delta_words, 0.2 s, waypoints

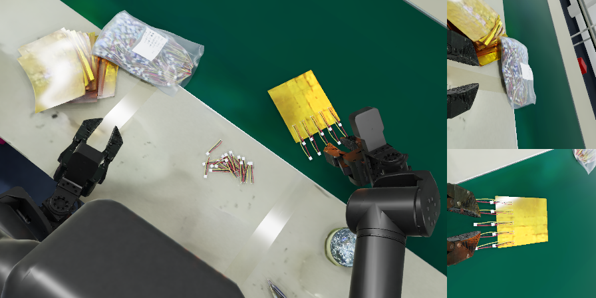R 249 1101 242, -22 86 46, 91 1 41, 23. L -245 1048 269, 22 56 80, 84 31 -45, 29. Camera 1164, 0 98 21, 100 0 0

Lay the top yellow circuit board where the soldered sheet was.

R right 20 up 33 near 41 ccw 1 tipright 1 open 1 L left 60 down 17 near 4 tipaway 3 ccw 9 tipleft 8 close 5
